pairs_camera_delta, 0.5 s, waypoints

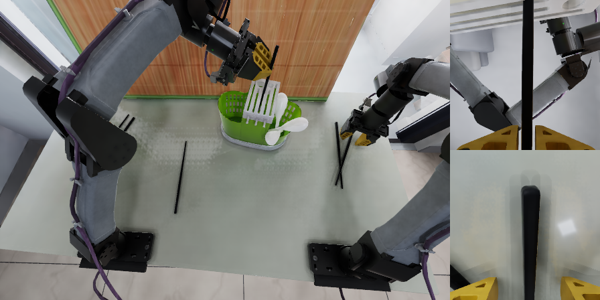R 426 -37 593, -6 55 83, 87 44 -23, 35. L 90 -174 380, 89 40 23, 35 -90 25, 6. Camera 551, -3 -41 -91

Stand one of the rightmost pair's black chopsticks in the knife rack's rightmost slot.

R: position x=+0 y=+0 z=+0 rotation rx=-0.1 ry=-0.1 rz=+0.1 grip=-35 | L: grip=+29
